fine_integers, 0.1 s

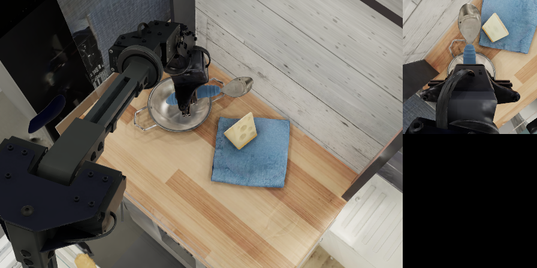R 343 120 67, 14 -8 -99, -72 -70 -5, 21. Camera 96 -122 764, 28 25 -93, 66 -75 0
34282,12039,6745,28626,-12181,2574,2075

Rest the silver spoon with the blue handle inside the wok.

33874,12013,4544,28424,-12022,2220,0
